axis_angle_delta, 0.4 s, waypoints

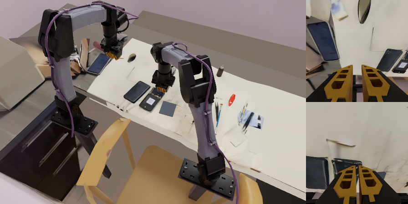R 311 1 28, -1 0 -100, 1 -100 0, 2. L 337 270 118, 0 0 -100, -1 -100 0, 14. Camera -275 -204 798, 53 23 -82, 40 -92 0

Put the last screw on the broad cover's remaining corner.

right position: -0.1 -0.1 -0.1; rotation: -0.61 -0.05 -0.79 0.2; gripper: 1.5
left position: -0.1 0.0 0.1; rotation: 0.97 0.20 0.14 0.5; gripper: 1.3
